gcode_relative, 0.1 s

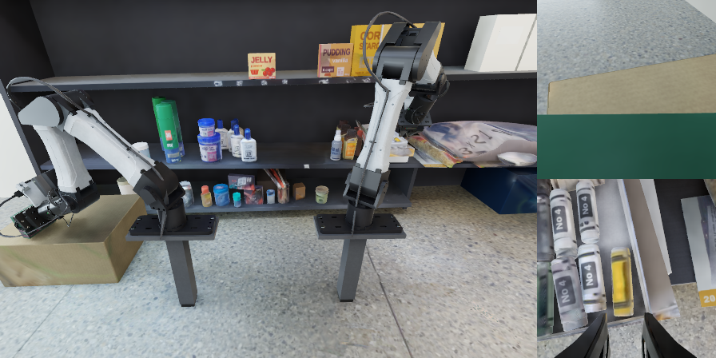R 369 -486 134, 59 -9 -80, -12 -99 3, 23. L 139 709 -50, 24 88 -42, 97 -25 3, 88. Camera -556 -1 439, 89 -1 -46, -1 -100 0

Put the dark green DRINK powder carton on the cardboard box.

T1 G91 G1 X0.0 Y0.0 Z0.0 A0.0 B0.0 C0.0 S22.1
T2 G91 G1 X0.4 Y-0.4 Z-4.2 A0.0 B0.1 C-0.2 S83.8
